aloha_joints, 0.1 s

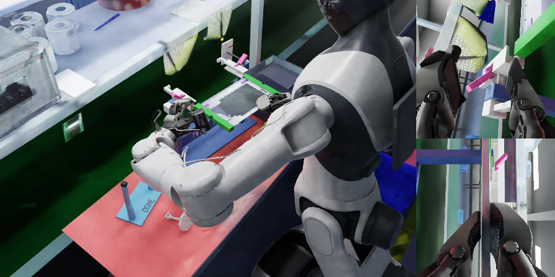R joints -94 -41 45 -139 -160 -4 8, 270 23 295, 60 80 0, 0 0 100, 7. L joints 35 -7 -16 -99 86 10 58, 395 228 347, 33 -94 2, -34 -13 -93, 40. Camera -311 890 1140, 49 -52 -69, -73 -69 0
[0.604, -0.129, -0.284, -1.729, 1.494, 0.173, 1.011, 0.33, -1.644, -0.721, 0.777, -2.424, -2.787, -0.063, 0.144, 0.06]

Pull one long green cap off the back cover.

[0.621, -0.127, -0.272, -1.729, 1.543, 0.255, 1.049, 0.33, -1.641, -0.720, 0.774, -2.424, -2.786, -0.058, 0.146, 0.00]
